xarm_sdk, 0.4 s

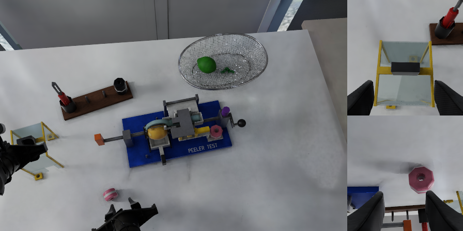R 192 141 65, 62 24 -75, -30 95 5, 43. L 334 378 194, 59 16 -79, 25 -97 -1, 65. Camera 84 9 893, 41 -3 -91, -7 -100 0
right.set_servo_cartesian([191.9, 141.4, 64.7, 175.9, 41.5, -165.2])
right.set_gripper_position(368)
left.set_servo_cartesian([333.9, 378.0, 194.4, -179.4, -37.9, 14.1])
left.set_gripper_position(553)

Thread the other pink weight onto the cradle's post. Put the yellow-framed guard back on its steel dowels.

right.set_servo_cartesian([187.6, 163.3, 62.2, 180.2, 46.3, -155.6])
right.set_gripper_position(361)
left.set_servo_cartesian([334.0, 377.9, 194.5, -179.4, -37.8, 14.1])
